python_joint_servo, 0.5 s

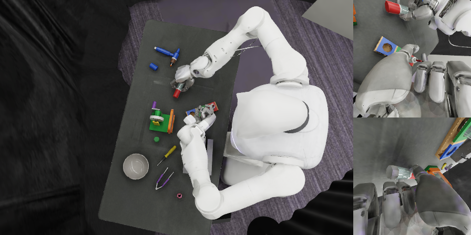R joints 71 -61 -9 98 -82 -12 -22, 444 -206 34, 9 33 -94, -96 28 0, 26, tips -50 -72 198, -49 -107 196, -28 -72 101, -7 -73 95, 13 -82 86. L joints 93 -31 -27 97 134 -50 -23, 304 -97 136, 24 -91 -33, -95 -29 11, 18, tips -45 76 193, -45 102 192, -26 75 101, -7 77 96, 12 80 85. Camera 393 244 1402, 3 -20 -98, -99 -14 0
right.servo_j([1.232, -1.071, -0.151, 1.719, -1.438, -0.207, -0.378])
right.gripper.move(0.026)
right.move_thumb(-0.050, -0.072, 0.198)
right.move_index(-0.049, -0.107, 0.196)
right.move_middle(-0.028, -0.072, 0.101)
right.move_ring(-0.007, -0.073, 0.095)
right.move_little(0.013, -0.082, 0.086)
left.servo_j([1.620, -0.534, -0.463, 1.687, 2.336, -0.876, -0.394])
left.gripper.move(0.018)
left.move_thumb(-0.045, 0.076, 0.193)
left.move_index(-0.045, 0.102, 0.192)
left.move_middle(-0.026, 0.075, 0.101)
left.move_ring(-0.007, 0.077, 0.096)
left.move_little(0.012, 0.080, 0.085)

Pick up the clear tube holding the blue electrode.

right.servo_j([1.205, -1.034, -0.160, 1.666, -1.446, -0.239, -0.358])
right.gripper.move(0.014)
right.move_thumb(-0.050, -0.071, 0.198)
left.gripper.move(0.020)
left.move_thumb(-0.045, 0.077, 0.193)
left.move_index(-0.044, 0.102, 0.192)
